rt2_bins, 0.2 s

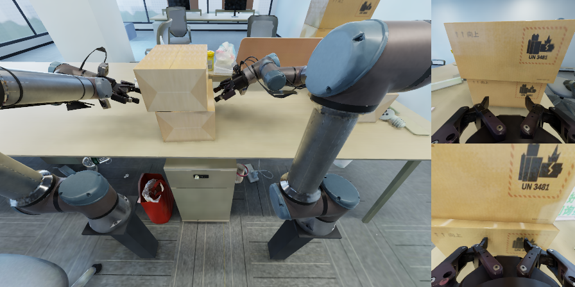R 474 -3 126, -6 86 -51, 100 7 0, 87. L 405 332 153, 11 -90 -41, -99 -13 0, 88. Camera -278 -18 514, 72 1 -69, 1 -100 0

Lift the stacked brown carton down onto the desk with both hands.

0 129 133 129 127 128 132 0 126 131 128 128 128 131 0
